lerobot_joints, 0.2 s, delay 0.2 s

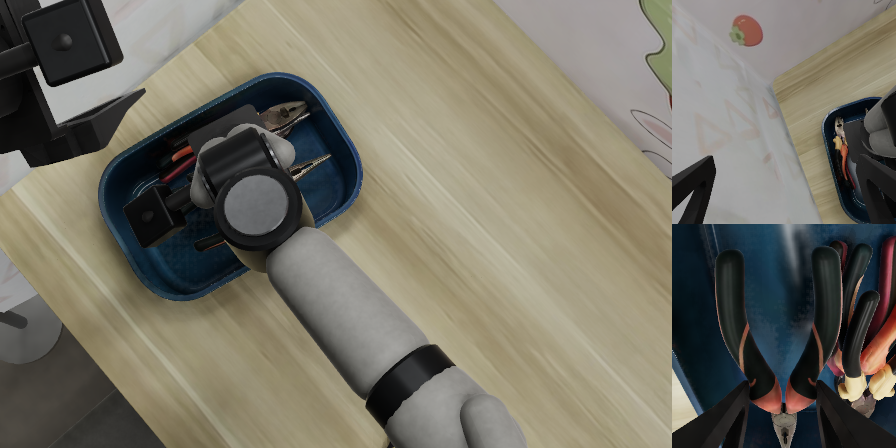R joints -57 2 -85 -94 -37 13 -78, 320 174 71, 7 -1 -100, 23 97 1, 42. L joints -139 107 -118 -141 76 47 9, 279 255 371, 79 2 -61, -30 -85 -43, 89. Camera 218 -56 1017, 14 16 -98, 75 -66 0
{"right_j1.pos": -57.1, "right_j2.pos": 1.6, "right_j3.pos": -84.8, "right_j4.pos": -93.9, "right_j5.pos": -37.1, "right_j6.pos": 12.8, "right_j7.pos": -77.9, "right_grip.pos": 46, "left_j1.pos": -139.4, "left_j2.pos": 107.3, "left_j3.pos": -118.2, "left_j4.pos": -141.2, "left_j5.pos": 75.5, "left_j6.pos": 47.1, "left_j7.pos": 9.4, "left_grip.pos": 99}

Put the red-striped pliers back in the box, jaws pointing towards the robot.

{"right_j1.pos": -65.5, "right_j2.pos": 12.3, "right_j3.pos": -78.4, "right_j4.pos": -93.1, "right_j5.pos": -38.0, "right_j6.pos": -26.6, "right_j7.pos": -72.0, "right_grip.pos": 0, "left_j1.pos": -139.4, "left_j2.pos": 107.3, "left_j3.pos": -118.2, "left_j4.pos": -141.2, "left_j5.pos": 75.5, "left_j6.pos": 47.1, "left_j7.pos": 9.4, "left_grip.pos": 99}
